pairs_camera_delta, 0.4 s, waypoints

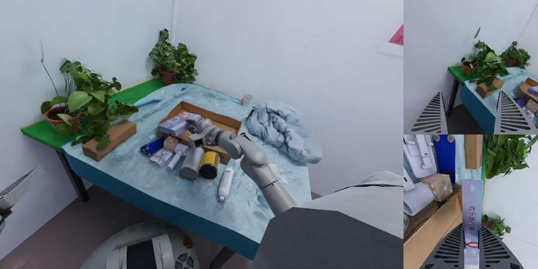R -66 -51 815, -58 -27 77, -18 -88 -45, 31. L -438 108 361, -41 -33 85, 89 -36 29, 119. Base. Head -24 41. Camera 632, 20 -76 -61

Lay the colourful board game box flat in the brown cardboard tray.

R: position x=+34 y=-35 z=+90 rotation rx=+0.3 ry=-7.6 rz=-3.8 grip=-11 | L: position x=+0 y=+0 z=+0 grip=-1
